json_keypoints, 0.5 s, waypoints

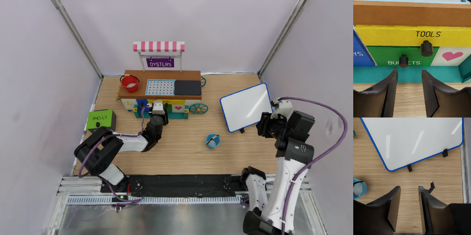R 207 -351 234, 82 -1 -57, 0 -100 1, 31. L 366 110 108, 98 -7 -19, -7 -100 5, 36. Camera -116 13 863, 51 2 -86, -1 -100 -2
{"right": {"points": [108.7, -349.8, 302.6, 207.2, -325.7, 233.7, 207.0, -376.3, 234.2]}, "left": {"points": [248.7, 118.6, 130.3, 364.3, 81.7, 108.9, 368.0, 137.6, 106.2]}}

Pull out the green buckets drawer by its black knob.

{"right": {"points": [108.9, -349.8, 302.4, 207.4, -325.4, 233.5, 207.2, -376.4, 234.0]}, "left": {"points": [239.0, 126.7, 116.7, 353.5, 91.9, 87.0, 356.7, 148.4, 87.0]}}
